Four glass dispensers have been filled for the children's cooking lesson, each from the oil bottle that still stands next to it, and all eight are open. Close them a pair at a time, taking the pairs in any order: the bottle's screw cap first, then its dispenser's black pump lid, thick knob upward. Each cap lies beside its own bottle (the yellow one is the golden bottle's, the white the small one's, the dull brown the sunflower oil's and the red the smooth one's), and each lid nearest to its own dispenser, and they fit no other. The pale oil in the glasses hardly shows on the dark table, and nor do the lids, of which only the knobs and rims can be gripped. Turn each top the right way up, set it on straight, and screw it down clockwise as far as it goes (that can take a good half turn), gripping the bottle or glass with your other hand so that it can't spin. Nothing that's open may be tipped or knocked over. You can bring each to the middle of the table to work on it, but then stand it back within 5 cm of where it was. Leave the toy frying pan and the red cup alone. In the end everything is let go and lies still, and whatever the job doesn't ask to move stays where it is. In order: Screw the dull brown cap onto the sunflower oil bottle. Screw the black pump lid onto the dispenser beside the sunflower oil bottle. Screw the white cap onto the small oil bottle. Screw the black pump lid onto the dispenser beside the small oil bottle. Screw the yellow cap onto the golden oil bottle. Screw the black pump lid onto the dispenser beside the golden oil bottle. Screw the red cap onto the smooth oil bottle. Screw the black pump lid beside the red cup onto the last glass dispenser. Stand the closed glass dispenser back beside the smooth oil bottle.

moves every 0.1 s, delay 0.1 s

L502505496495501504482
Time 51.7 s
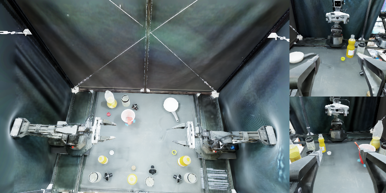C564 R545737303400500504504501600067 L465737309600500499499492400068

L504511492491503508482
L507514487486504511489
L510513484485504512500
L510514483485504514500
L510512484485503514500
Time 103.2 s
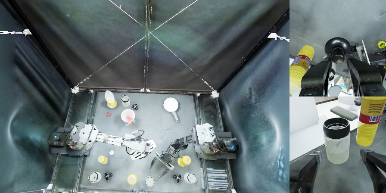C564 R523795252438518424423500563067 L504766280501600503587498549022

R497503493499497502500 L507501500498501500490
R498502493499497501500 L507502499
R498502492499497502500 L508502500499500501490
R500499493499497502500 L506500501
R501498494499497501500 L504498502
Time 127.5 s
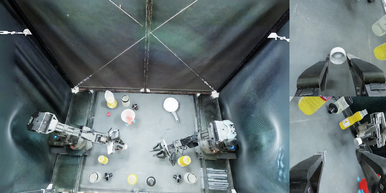C564 R517787283407525472464419545051 L475792296580558487509468406029

R495494519515508509500 L524488510509502481490
R496494519515508509500 L524487510509501481490
R496495519515508509500 L524488510509501481490
R496497519516508508500 L523487511509500481490
R495497520516508508500 L524486511510499481490
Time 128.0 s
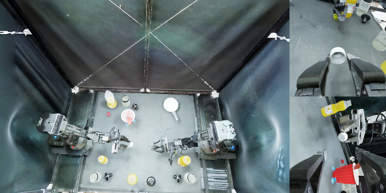C564 R515782293402515489483405525051 L485787299593535490497479402029

R495497520515508509500 L524485511510499481490
R493496520515508509500 L525484510510499481490
R491496519514508508500 L523485511509498482490
R490497515509506506500 L517487508506498487490
R488499508504503503500 L512490506504498491490
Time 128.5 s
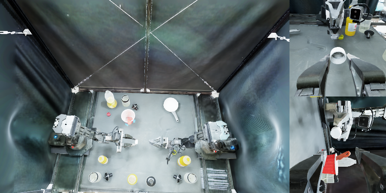C564 R513780301400503502497400502051 L494783303599512493494494400029

R486501504 L509492504503499494490
R485502502 L507494504503499495490
R487502502 L507493505502499495490
R488502502500501500500 L506494505502499495490
R488503502 L506494504502499496490
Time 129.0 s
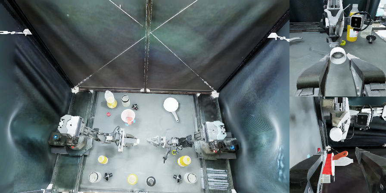C564 R509779302400501504499400499051 L496782303600506494494497400029

R487502501 L506494503502499496490
R489502501 L505495503502499496490
R493502501 L504495503502499497490
R495502501 L503495503
R496502501 L503495503
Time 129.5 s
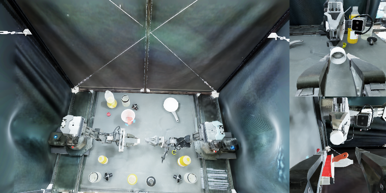C564 R507780303400501505499400499051 L497781304600503494494499400029

R496502501 L503495503
R496502500 L502496503
R497501501 L502497502
R498501501 L501498501
hold
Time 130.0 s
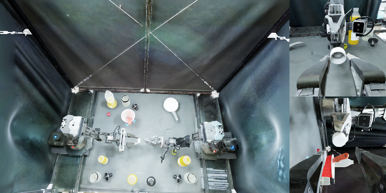C564 R506780303400501505499400499051 L498780304600502495495500400029

hold
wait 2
R493500498
R487501498
R486501497
R487501497
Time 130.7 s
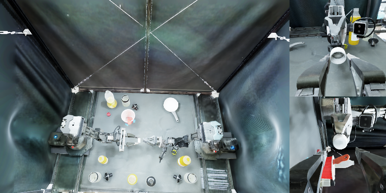C564 R503780303400501505499400499051 L498780304600502495495500400029

R488500498
R490499498
R491499498
R492499498
R492499498
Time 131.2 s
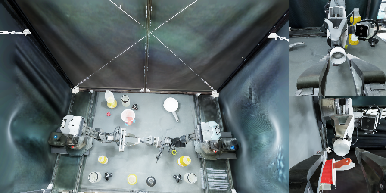C564 R498781303400501505499400500051 L498780304600502495495500400029

R492499498
R495499499
R497498498
R499498498
R499498498
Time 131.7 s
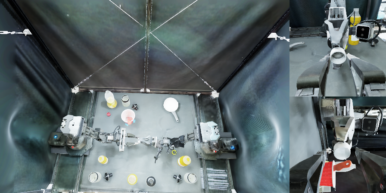C564 R496781303400501505498400500051 L498780304600502495495500400029

R500499498
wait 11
R500499500501500501460
R500499500501500501460
R500500500500500500464
R500501500500500500472
R500502500500500500472
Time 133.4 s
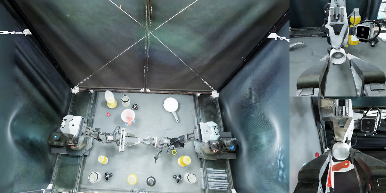C564 R496780303400501505499400499029 L498780304600501495495500400029

R500501500500500500472
L500500500500499500539
L500500500500500500539
L500500500500500500532
L500500499500500500512
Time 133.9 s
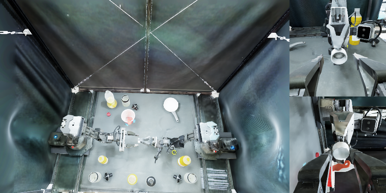C564 R496781303400501505499400499029 L498780305600502495495500400059

hold
hold
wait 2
R505497498498499495490 L485501499500503500500
R510496496497499491490 L470502498500506500500
R511494496497499492490 L471502500500505500500
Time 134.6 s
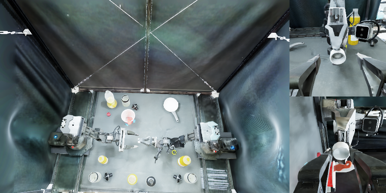C564 R497780302400506504494400500029 L494780303600501491491501400066

R508494493495498487490 L473503499499509500500
R505493490494498482490 L472506495499516501500
R503490489493498479490 L469508495499520501500
R500488487493498479490 L468511494499522502500
R499487489493499479490 L468511490499523502500
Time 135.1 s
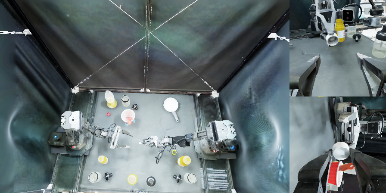C564 R499778300404529501471404506029 L485781302596500472472502404066

R499487489494499479490 L467511489499523503500
R500487489495499478490 L467511488498523502500
R499486489495499478490 L468510489498523502500
R500486488496500478490 L469509490499523501500
R500486490497500478490 L469508491499523501500
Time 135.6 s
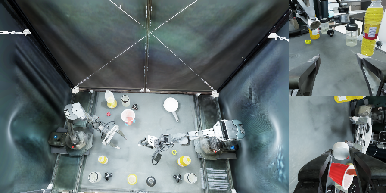C564 R499775295420560496441421514029 L472784298581501441441501419066

R500485490499500478490 L469508491499523501500
R500488490498500477490 L470508491499523502500
R500490489499501477490 L469508491499523502500
R500490489499501477490 L469508492499522501500
R500491488500501477490 L469507492499522501500
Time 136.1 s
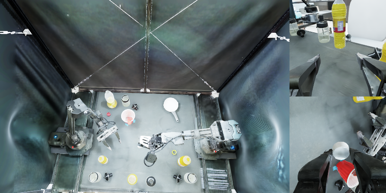C564 R499770292445583495417446516029 L459788294555501417417501445066

R500490489500501477490 L469507492499522502500
R501489490501501477490 L469507492499522502500
R501488490501501478490 L471507492499522502500
R501491492501501486490 L480504495499515501500
R501492492501501488490 L482504494499513502500
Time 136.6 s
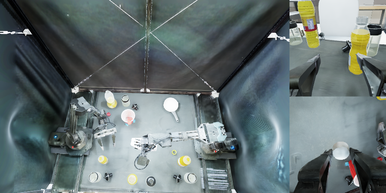C564 R499766289476597497404477518029 L448791291526501403403501474066

R501491492501501488490 L482503494499513502500
R501492493501501488490 L482504494499513502500
R501492494501500491490 L486503495499510501500
R501492495501500494490 L490502493499507501500
R501493495501500495490 L493501492499505501500
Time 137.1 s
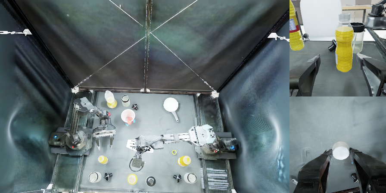C564 R499765287492600500402493519029 L442792289509501400400501491066

R501493495500500495490 L493500491499504501500
R501493495500500496490 L493501491499504501500
R501493495500500496490 L493501490499504501500
R501493495500500497490 L494501491499503501500
R502494496 L495500494
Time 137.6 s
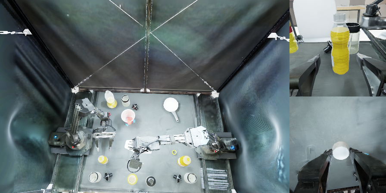C564 R499764286500600501402500520029 L440793287504501400400501497066

R502495497 L496500496
R501496496 L496500496
R501495496 L496500496
R501496497 L496499496
R501497498 L497500497
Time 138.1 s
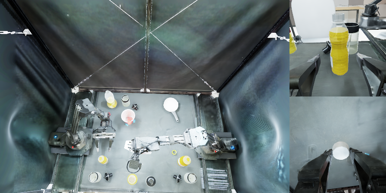C564 R499763286501600501402501520029 L440793286503501400400501497066

L498500498
hold
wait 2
L499500490
L499500481
L499500473
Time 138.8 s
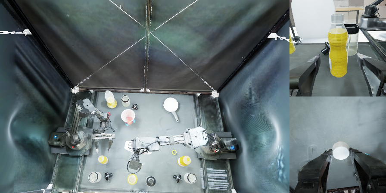C564 R499763285501600501402501520029 L439793283503500400400500497066

L500500471
L501500474
L501500478
L502499485
L501499490
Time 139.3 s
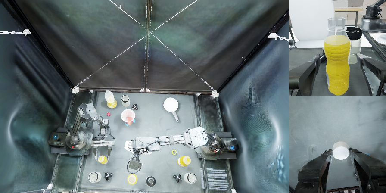C564 R499763285501600501402501520029 L439793272502500400400499498066

L502499496
L501499499
L501499500501500500460
L501500501501500499460
L501499501501500500470
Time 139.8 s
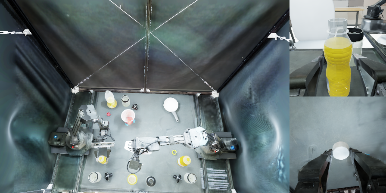C564 R499763285501600501402501520029 L439793270502500400400499498049

L500499501500500500480
L500499500500500500480
L501499500500500500481
L500490500
L500481500
L510478502499496500490
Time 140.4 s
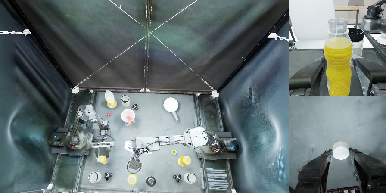C564 R499762285501600501402501520029 L439792270502502400400499498044

L520480504499492499490
L533488507499487499490
L540494510499484499490
L541497510500484499490
L544499511500484499490
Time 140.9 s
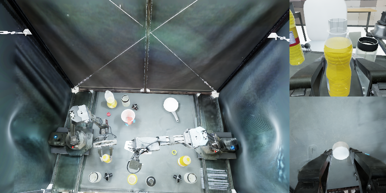C564 R499762285501600501402501520029 L449786272517501401401499483044

L546500512500483499490
L544500511500484499490
L544501511500484499490
L545501510500484499490
L543501510500484500490
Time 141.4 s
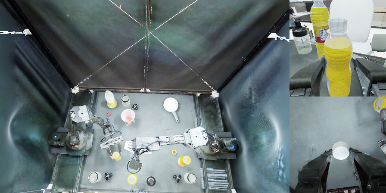C564 R499762285501600501402501520029 L466786277540501408408499460044

L544500510500484499490
L546500512500483499490
L544499511500484499490
L545500511500484499490
L545499511500484499490
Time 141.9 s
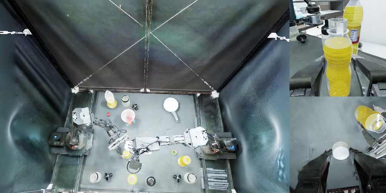C564 R499762285501600501402501520029 L483786281561502421421499439044

L539499510500486499490
R495508500 L528504507500491499490
R491515499 L520509506500494498490
R490520499 L516510505501496498490
R491522499 L513508504501497498490
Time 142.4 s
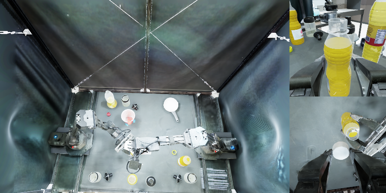C564 R498763285500600501402499520029 L494790283572503431431497428044

R492521500 L509505501
R494520499 L508503501500499497490
R495519499 L506501500
R496519499 L506501501
R497519499 L506500501
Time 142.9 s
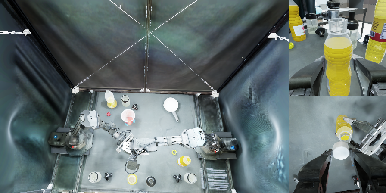C564 R495768285499600500402499520029 L495793284573503432432497426044

R497519500 L506502501
R498519500500500497490 L505502501
R500517500500500497490 L505503501
R501514500501500497490 L505502501
R501513500501500497490 L505502501
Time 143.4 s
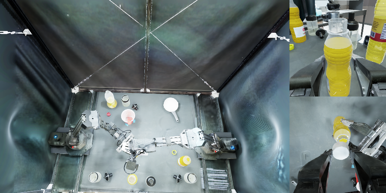C564 R494770284498600500402498520029 L495793284573501432432498427044

R501512501501500497490 L505502501
R501511501500500497490 L505502501
R501511501500500497490 L503502501
R501509500 L502502501
R501506500 L501502501
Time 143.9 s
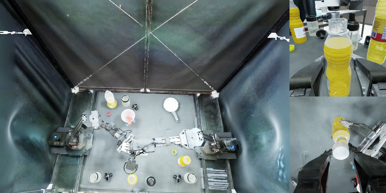C564 R494772284500600501402500520029 L496793284573500432432499427044

R501503500 L501502501
R500502501
hold
L501502501
hold
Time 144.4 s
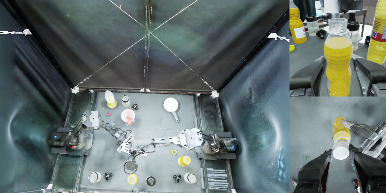C564 R494774284501600501402501520029 L497793284573500432432499427044

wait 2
R497500498
R494501495
R492505494
R493507493
R495508495
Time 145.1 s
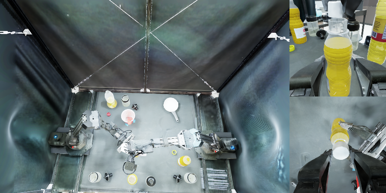C564 R492775284502600501402501520029 L497793284573500432432499427044

R497509495
R498510494
R499514494
R500516494
R500518495
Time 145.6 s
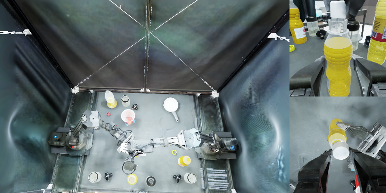C564 R492775284499600500402499520029 L497793284573500432432499427044

R501519494
R501518494 L500502501
R502517495501499497490 L500502501
R502516495501499497490 L500502501
R503516495500520496490 L500502501
R503516495500541496490
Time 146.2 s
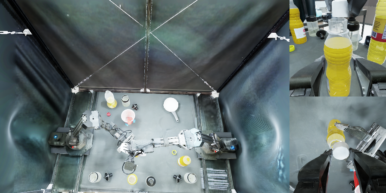C564 R491774284497600500403497524029 L497793284573500432432499427044

R503517495500532496490
R501517495501513497490
R501516494500501497490
R500516494
R500516494
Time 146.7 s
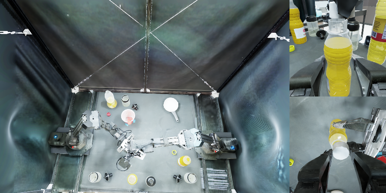C564 R492775284499600501416499554029 L497793284573500432432500427043

R500515494 L500502501
R499515493 L501502502
R499515493 L500502501
R499515494
R498514493
R497510493 L501502502
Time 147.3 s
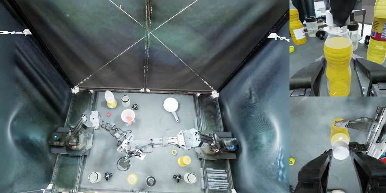C564 R492777284502600501416501554029 L496793283573500431431501427043

R497507493 L501502502
R497507493 L501501502
R497507494 L501502502
R497507493 L501502502
R497507493 L501502502
R497507493 L501502502
R497507494 L501502502
R497507493 L501502502
R497507493 L501502502
R497507493 L501502502
R497507494 L501501502
R498507497500506501505 L501502502
R499507499500513501500 L501502502
R500507498500534501500 L501502502
R499507497500551500500 L501502502
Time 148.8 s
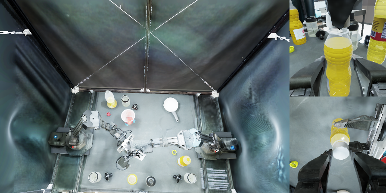C564 R492777284502600501424501565029 L496793283573500431431501427043

R499507497500559500500 L501502502
R499506497500560500500 L501501502
R498505497500561500500 L501501502
R498502497500561501500 L501502502
R498502497500561501500 L501501502
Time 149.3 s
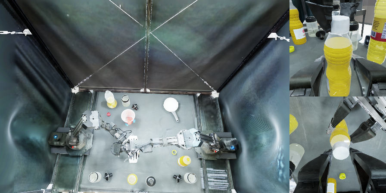C564 R492779284503600501509499600029 L496793283573500432432501427043

R498502497501561501500 L501501502
R498502497501561501500 L501502502
R498502498501561501500 L501502502
R498502499500561501500 L501501502
R498502498500561501500 L501502502
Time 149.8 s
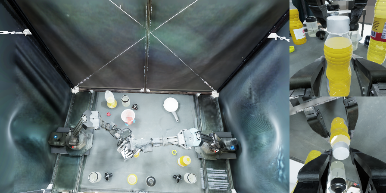C564 R492779284503600499588497547030 L496793283573500432432501427044

R498501498501562501500 L501502503
R498500498501562500500 L500502502
R498500499501562500500 L500502502
R498499499501562501500 L501501502
R499500499501539501500 L501501503
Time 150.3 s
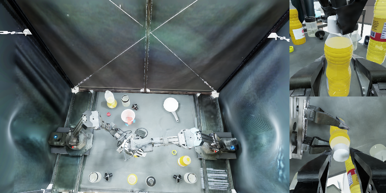C564 R492780285503600498581496442030 L496793283573500431431500427044

R499499499501516501500 L501501503
R499498500501504501500 L501501503
L501501503
L501501503
L501501503
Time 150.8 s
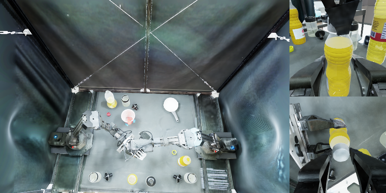C564 R492780285503600498573496432029 L496793283573500431431500427043

L501501503
L501501503
L501501503
L501501503
L501501503
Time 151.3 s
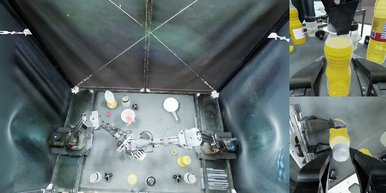C564 R492780285503600499573497431029 L496793283573500431431500427043

L501501503
L501501503
R500499500500500501522 L501501503
R500499500500500501522 L501501503
R501499500500499500514 L500501503
R503499500 L500501502
R503500500 L500501502
